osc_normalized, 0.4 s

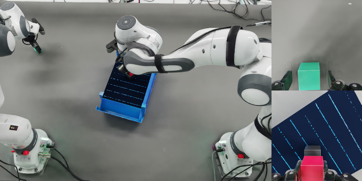R 334 22 225, 0 -2 -100, 68 -73 1, 35. L 587 629 27, -2 0 -100, -74 -67 1, 63. Camera -188 -18 1174, 40 1 -92, 2 -100 0

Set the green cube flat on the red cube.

[0.001, 0.000, -0.055, 0.000, 0.000, 0.000, 1.00, 0.000, 0.003, 0.001, 0.000, 0.000, 0.000, -0.49]
